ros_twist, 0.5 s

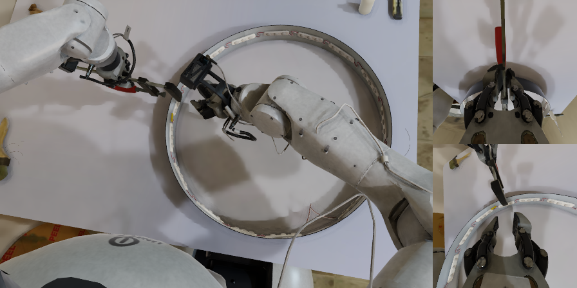R 446 52 129, 22 84 -50, 90 -37 -23, 31. L 484 252 132, 3 14 -99, 98 -18 1, 2. Camera 174 -185 845, 22 23 -95, 15 -97 -20

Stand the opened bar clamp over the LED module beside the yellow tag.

right_twist: {linear: {x: 0.011, y: 0.052, z: -0.044}, angular: {x: 0.09, y: -0.42, z: 0.35}}
right_gripper: {position: 0.032}
left_twist: {linear: {x: 0.001, y: 0.003, z: -0.072}, angular: {x: 0.00, y: 0.00, z: 0.00}}
left_gripper: {position: 0.000}
